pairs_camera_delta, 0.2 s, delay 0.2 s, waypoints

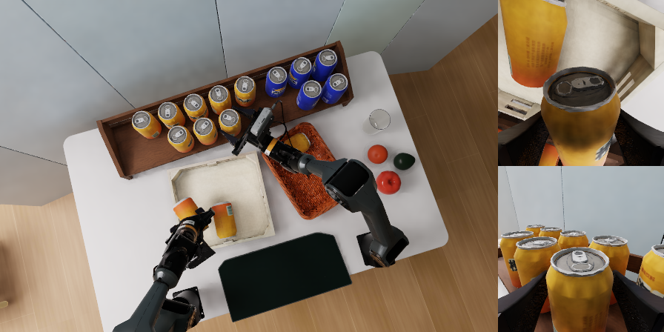R -62 -141 1039, -86 -51 9, 52 -85 12, 76. L -171 162 1041, -5 -21 98, -81 58 8, 65. Camera 1152, 0 -15 -99

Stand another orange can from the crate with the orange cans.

R: position x=+25 y=+19 z=+9 rotation rx=-2.2 ry=+2.9 rz=-0.3 grip=+1 | L: position x=-34 y=-82 z=-14 rotation rx=+15.7 ry=+13.0 rz=-31.1 grip=-41
